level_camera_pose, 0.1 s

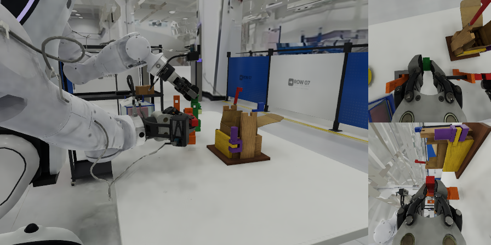R 17 157 650, 85 -2 53, 0 100 4, 18. L 36 112 853, 77 64 6, 10 -3 -99, 15. Camera 267, 0 24 97, 100 0 0
R504539412585498553500600504018 L509528463577564506510497401015

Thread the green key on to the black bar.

R504539412585498553500600504000 L505529461577564505510497401000
